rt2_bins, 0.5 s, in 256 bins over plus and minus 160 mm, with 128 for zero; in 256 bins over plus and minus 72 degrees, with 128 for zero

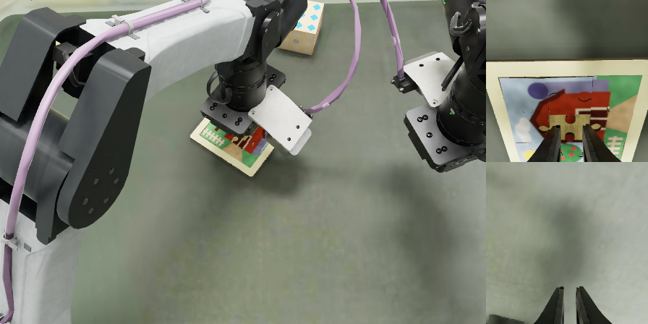R 249 -215 125, 0 0 -100, 39 -92 0, 8. L 344 13 26, 1 0 -100, -83 56 -1, 15. Camera -18 -13 718, 40 4 -92, 2 -100 -3

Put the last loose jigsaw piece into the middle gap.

0 128 128 128 128 128 128 234 128 186 134 124 130 188 147
